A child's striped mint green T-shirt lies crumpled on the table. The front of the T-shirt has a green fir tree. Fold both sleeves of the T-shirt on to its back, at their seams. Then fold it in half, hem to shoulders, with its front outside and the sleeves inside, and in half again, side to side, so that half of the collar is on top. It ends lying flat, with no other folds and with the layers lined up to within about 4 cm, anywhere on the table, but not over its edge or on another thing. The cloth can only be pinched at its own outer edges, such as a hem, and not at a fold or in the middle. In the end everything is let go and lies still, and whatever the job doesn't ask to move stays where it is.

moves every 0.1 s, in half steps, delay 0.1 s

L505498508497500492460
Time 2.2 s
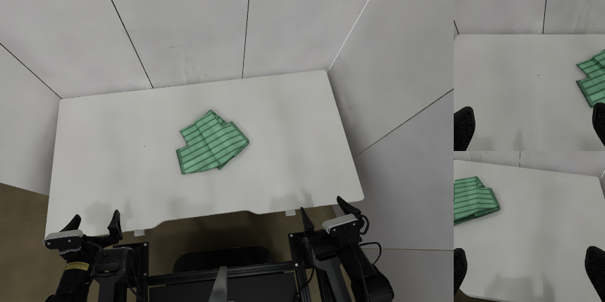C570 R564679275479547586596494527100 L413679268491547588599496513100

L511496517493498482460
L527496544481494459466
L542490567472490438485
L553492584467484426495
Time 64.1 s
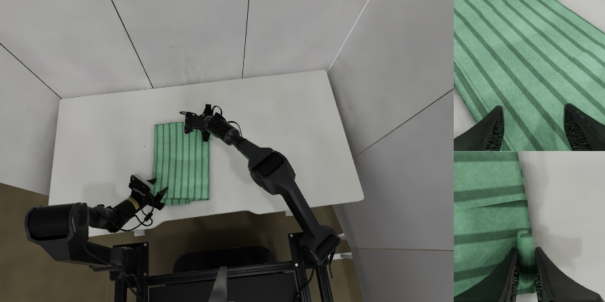C570 R473742368471584545509455589012 L439736301543565563583499444050

R502494494
R502494498
R502494502
R500494502
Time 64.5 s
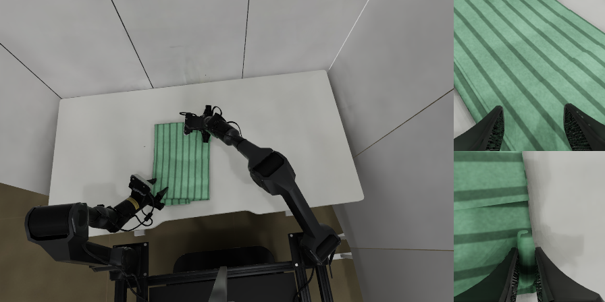C570 R474742367472585544509457590012 L439736301543565563583499444050

R500494504
R500496504
R500496504
R500496504
R500496504
R500496502
R500496502
R500498502
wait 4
L502504494
L507506486500504500500
L514512475494510504500
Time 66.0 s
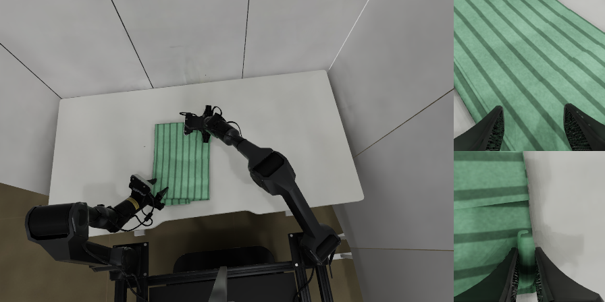C570 R474742367472586544509457590012 L439736301543565562583499444050

L518516469489512507500
L520526463481514515500
L518530463474514522500
L510532475481508517500
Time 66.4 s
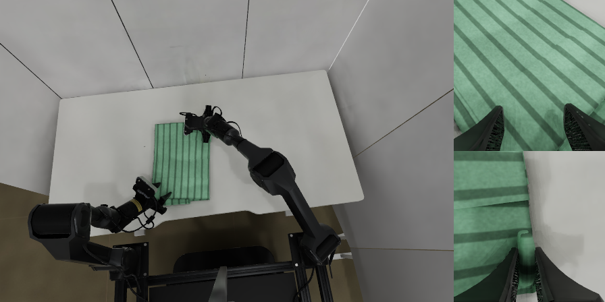C570 R474742367472586544509457590012 L442739296545571554578499437050

L501530490489500509500
L498520502
L500514506
L498512502
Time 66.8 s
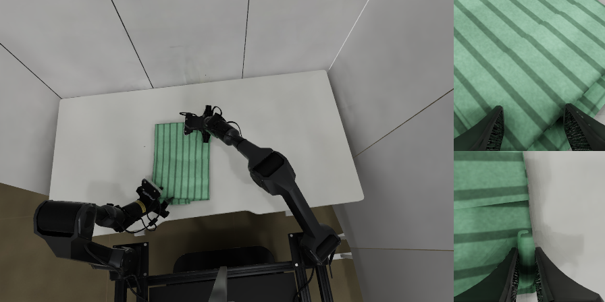C570 R474742367473586544509457590012 L443743293542576549576499435050

L496512498
L496512496
L496512494
L494512494496500504500
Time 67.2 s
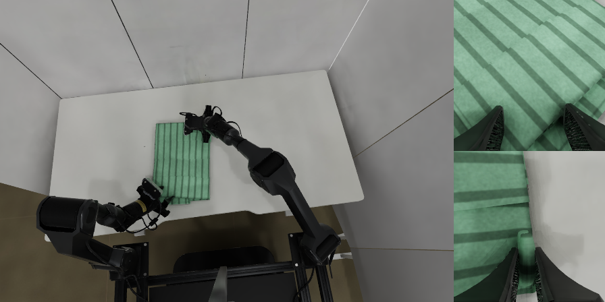C570 R474742367473586544509457590012 L443743294543575550576500435050

L494512494494500504500
L495512492494500504500
L495512492494498504500
L495512492494498504500
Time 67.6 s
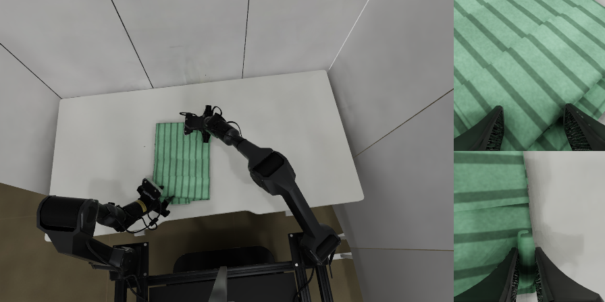C570 R474742367473586544509457590012 L444743294543575550576500435050

R500486500 L495510492494498504500
R500476498 L495508492494498504500
R501436490506500502490 L495508492494498504500
R499402484508500503490 L495508492494498504500
R496380472510500503490 L495508492494498504500
R493374459510500503490 L495508492494498504500
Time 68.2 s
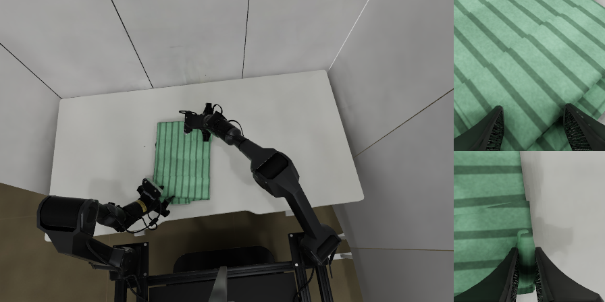C570 R474730365472584546509454588012 L444743294543575550576500435050

R492384443510498503490 L494508494494500504500
R492394431510498503490 L494506494
R493408419510498503490 L494506494
R494416409510498503490 L494506494
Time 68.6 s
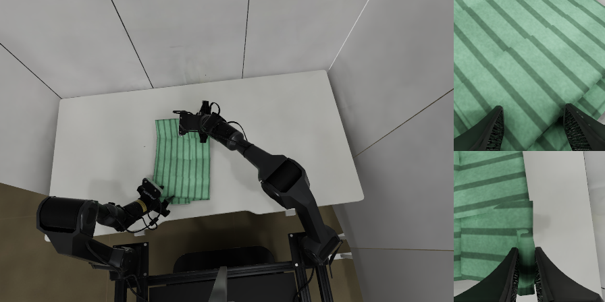C570 R473712355471581551507449586012 L444743294542576550576499435050

R492430401510498505490 L494506494
R491440393510498505490 L496506494
R489454389510498505490 L496506494
R485464387510498505490 L496506494
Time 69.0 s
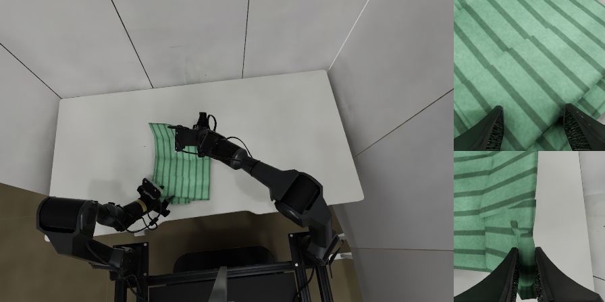C570 R472703337470579554505445583011 L444743294543576550576499435050

R488480385510496505490 L494506494
R490492383510496503490 L494506494
R492510385510496503490 L494506494
R491522387510498503490 L494506494
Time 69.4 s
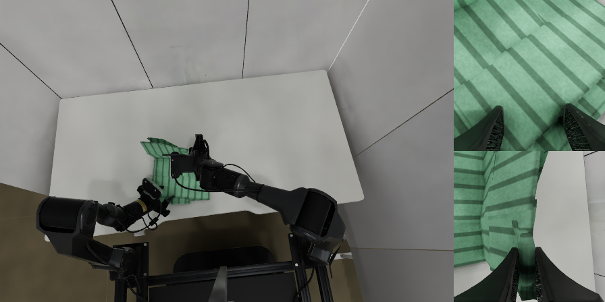C570 R471701320468576557503441581011 L444743294543576550576499435050

R495536393510498503490 L494506494
R497546400510498503490 L496506494
R498554414510498503490 L472496498498488502500
R497562424510498503490 L450484503498476504500
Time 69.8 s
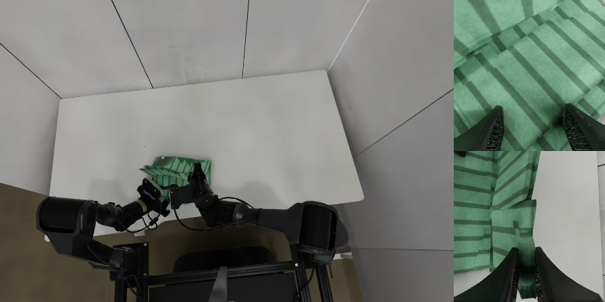C570 R470710299465572560499436577011 L443743295542576550577500436050

R500568446512498501490 L407478512502454506500
R502572462512498501490 L380470520509438509500
R505562484512500501490 L366458523513432511500
R504552496510500501490 L360448523515428515500
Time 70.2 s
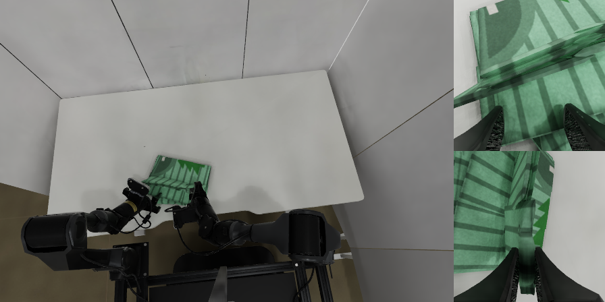C570 R470720291463569562497433574011 L428740296525578558590503457050

R504534502508500501490 L360434523515430517500
R506524504508500501490 L364424521513432517500
R506514504 L378420522511442515500
R506510504 L392420521509452513500
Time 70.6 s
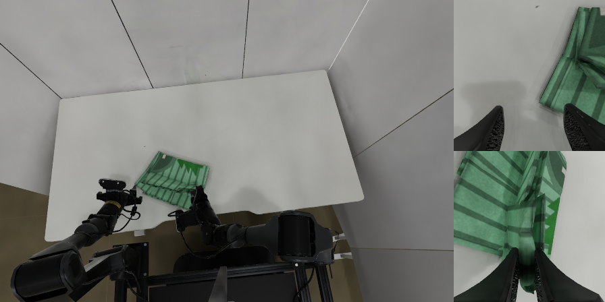C570 R470725291462567564497430571011 L403730299489575566599515501050

R506506504 L423438517507468509500
R506506504 L447452515506480506500
R504504502 L469470510506490504500
R502504502 L483478509506496504500
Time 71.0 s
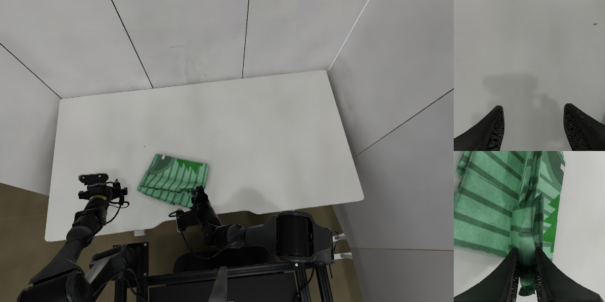C570 R471726291462566565497429571011 L394723300477574563597517515050

L491482509508498505500
L493482512508500505500
L493482512508500505500
L493482512508500503500
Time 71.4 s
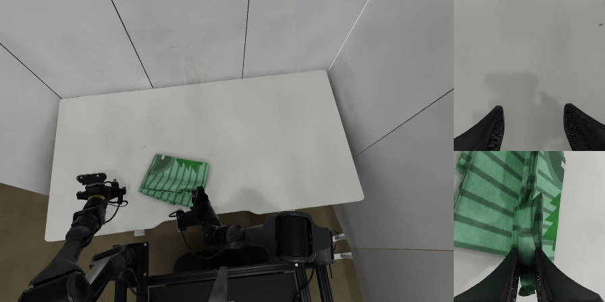C570 R471726291463566565497429570011 L393723300476574563597518516050

L493484512508500503500
L495488510
L498492506
L500496504
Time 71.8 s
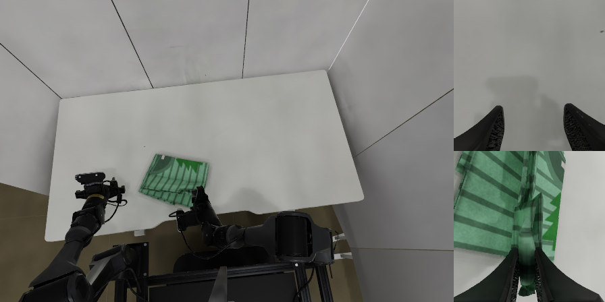C570 R471726291463566565497429570011 L393722301476572565597518517050

hold
hold
hold
hold
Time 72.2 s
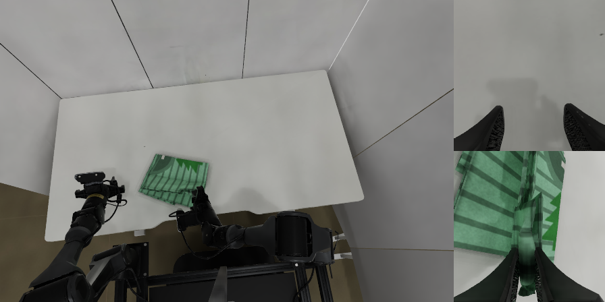C570 R471726291463566565497429570011 L393721302476572565597518516050

R494500500500506500490
R488502499500510500490
R478506499500518500490
R472510498498524500490
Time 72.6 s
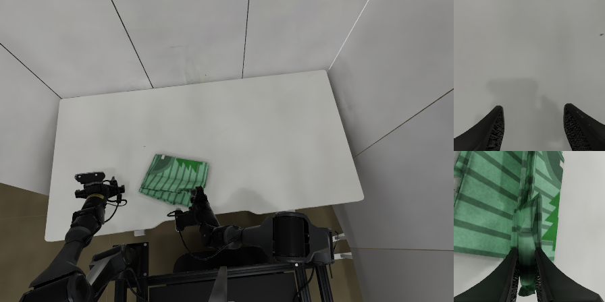C570 R469726292465566567500429570011 L393721302476572565597518517050

R468512496498526500490
R468514496498528498490
R476510494498522498490
R486508497498516498490
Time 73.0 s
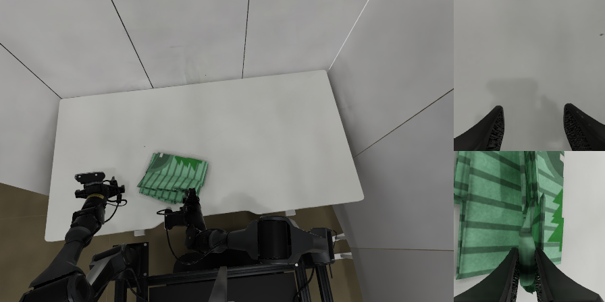C570 R464728291475565571510428569011 L393721302476572565597518517050

R494504498498508500490
R496502498
hold
R498500496
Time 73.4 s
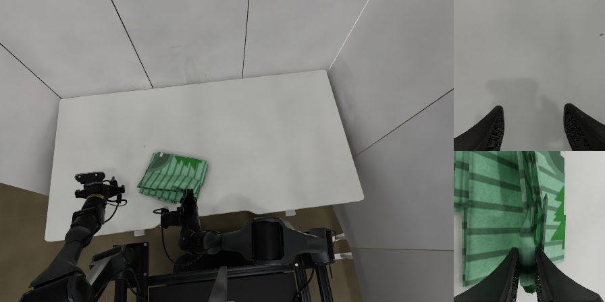C570 R463729291479565573513428568011 L393721302476572565597518517050

R498500496
R498500496
R498500498
R498498498
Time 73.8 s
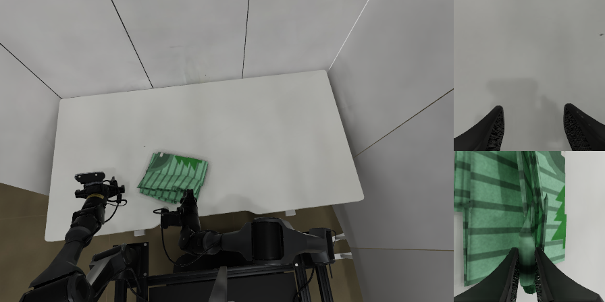C570 R463729291479566572513429569011 L393721302476572565597518517050

hold
hold
hold
hold
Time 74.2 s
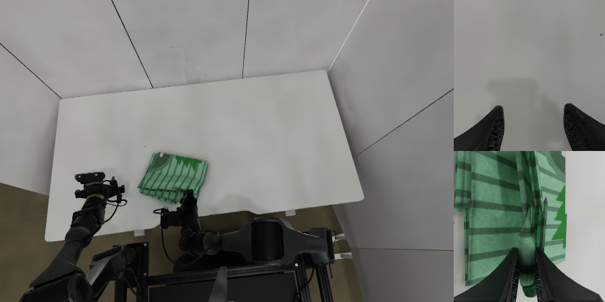C570 R463729291479566572513429569011 L393721302476572565597518517050

R498500500500500500539
R498498500500500500539
R498500500500500500529
R500500500500500500509
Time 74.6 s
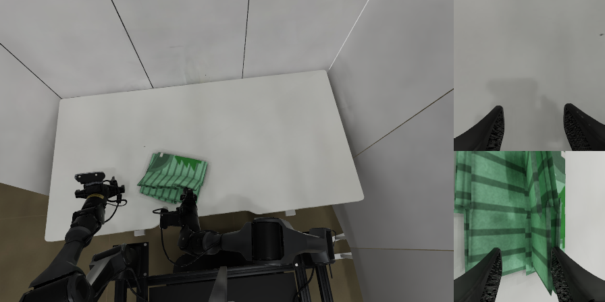C570 R463729291479566572513429569044 L393721302476572565597518517050

hold
hold
hold
R501486488500498500500
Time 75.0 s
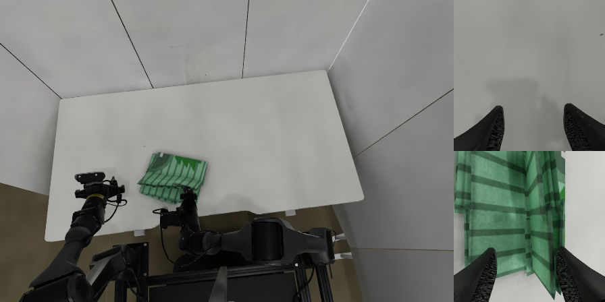C570 R463729291479566572513429569049 L393721302476572565597518517050

R501472478500494500500
R539446479488496503500
R581424487473498508500
R617434516463506514500
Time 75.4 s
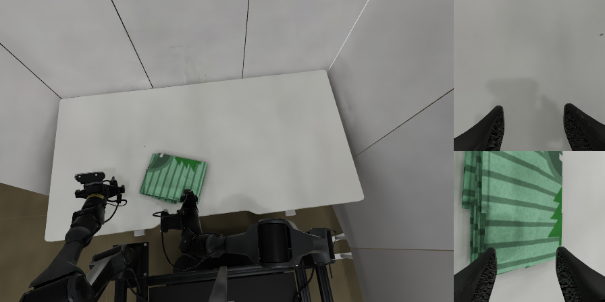C570 R467722287476569568513433573049 L393721302476572565597518517050

R636454539459514515500
R645470554461522517500
R645474556461526519500
R643474555462528524500
